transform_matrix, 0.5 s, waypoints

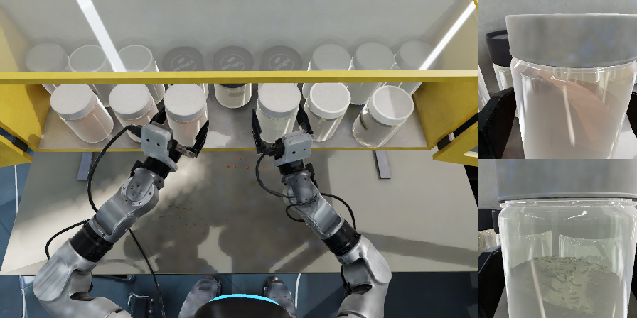R 440 -43 276, 91 30 29, 32 -95 -1, 79. L 417 132 269, 93 -36 3, -36 -93 -4, 79. Camera 90 7 805, 41 3 -91, 6 -100 0
right matrix: -0.274 0.320 0.907 0.440 -0.098 -0.947 0.305 -0.043 0.957 -0.006 0.291 0.276; gripper: 0.079
left matrix: -0.039 -0.363 0.931 0.417 -0.024 -0.931 -0.364 0.132 0.999 -0.036 0.028 0.269; gripper: 0.079

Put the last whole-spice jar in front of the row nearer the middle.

right matrix: -0.293 0.338 0.894 0.449 -0.107 -0.941 0.321 -0.034 0.950 -0.002 0.312 0.265; gripper: 0.050
left matrix: -0.074 -0.360 0.930 0.431 0.015 -0.933 -0.360 0.126 0.997 -0.013 0.075 0.258; gripper: 0.050
